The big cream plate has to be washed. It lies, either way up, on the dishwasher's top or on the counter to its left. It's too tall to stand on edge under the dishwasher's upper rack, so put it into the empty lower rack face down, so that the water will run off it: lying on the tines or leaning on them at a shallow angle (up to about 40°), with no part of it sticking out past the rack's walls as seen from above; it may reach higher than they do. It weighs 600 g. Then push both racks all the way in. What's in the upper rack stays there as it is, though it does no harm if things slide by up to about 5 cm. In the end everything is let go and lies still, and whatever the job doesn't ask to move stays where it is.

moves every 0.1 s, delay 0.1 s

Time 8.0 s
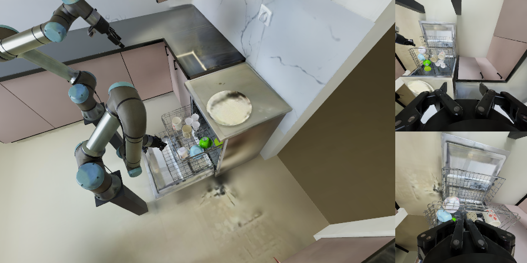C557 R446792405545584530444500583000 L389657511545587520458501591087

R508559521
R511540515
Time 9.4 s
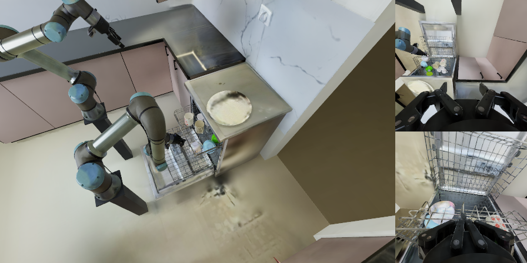C557 R485807426555575536445500583000 L389657511545587520458501591087

R576500534505500493500
R574500533504500493500
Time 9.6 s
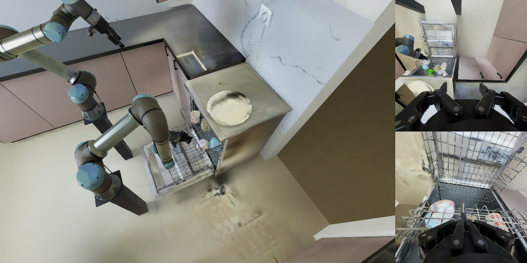C557 R499806433558572539445500583000 L389657511545587520458501591087

R572500532504500493500
R559500526504500495500
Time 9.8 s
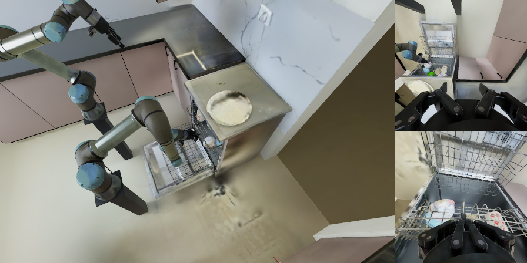C557 R515806440562567541445500583000 L389657511545587520458501591087

R547500521503500496500
R528501513
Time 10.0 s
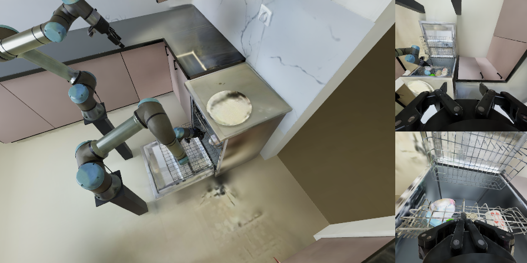C557 R523806443563565542445500583000 L389657511545587520458501591087

R518501509
R508501504
